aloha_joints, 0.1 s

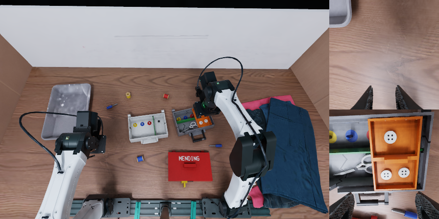R joints 12 115 98 -68 0 -2, 395 -173 124, 8 2 -100, 22 -98 0, 58. L joints 1 68 56 -63 -13 2, 232 296 172, 24 23 -94, 6 -97 -23, 21. Camera 41 18 876, 45 -1 -89, 0 -100 1
[0.009, 1.192, 0.980, -1.106, -0.223, 0.035, 0.23, 0.201, 2.013, 1.712, -1.193, -0.006, -0.031, 0.64]

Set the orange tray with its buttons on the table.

[0.009, 1.192, 0.980, -1.106, -0.223, 0.035, 0.23, 0.191, 2.059, 1.742, -1.184, 0.004, -0.062, 0.64]
